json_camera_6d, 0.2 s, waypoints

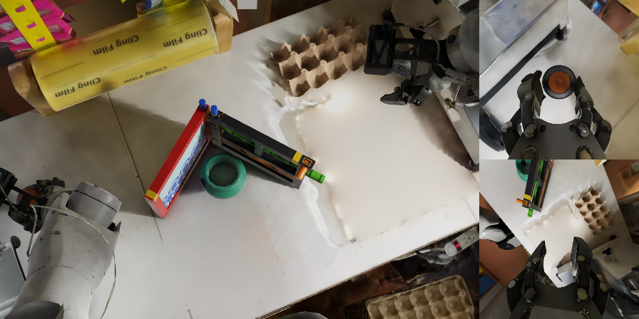R 242 -121 854, -47 18 87, 17 -94 29, 49. L -401 78 1014, -65 -6 76, 41 -87 28, 58. Camera 1063, 0 -30 -95
{"right": {"position": [0.242, -0.121, 0.854], "rotation": [-0.868, -0.281, -0.409, 0.171, -0.943, 0.286], "gripper": 0.049}, "left": {"position": [-0.401, 0.078, 1.014], "rotation": [-0.642, -0.488, -0.592, 0.405, -0.871, 0.278], "gripper": 0.058}}

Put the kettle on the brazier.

{"right": {"position": [0.242, -0.122, 0.854], "rotation": [-0.868, -0.282, -0.409, 0.172, -0.943, 0.286], "gripper": 0.050}, "left": {"position": [-0.394, 0.073, 1.001], "rotation": [-0.641, -0.488, -0.593, 0.408, -0.871, 0.275], "gripper": 0.042}}
